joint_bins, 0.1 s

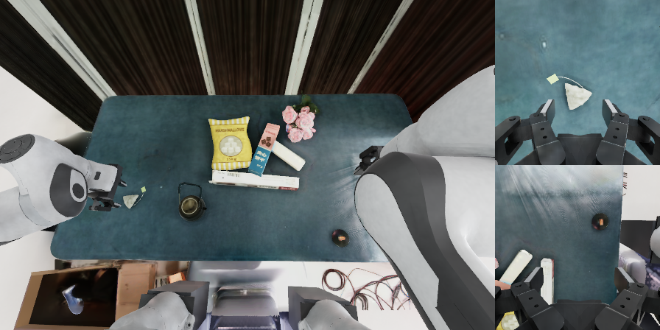R joints 0 -41 0 -153 -1 111 44, 329 -257 309, 1 -2 -100, -100 -1 -1, 85. L joints 9 -7 20 -157 4 150 70, 354 430 113, 1 0 -100, -100 2 -1, 58. Camera 183 -10 775, 40 3 -92, 4 -100 -2

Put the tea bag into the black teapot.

128 128 128 128 128 128 128 255 128 128 127 128 128 128 128 174
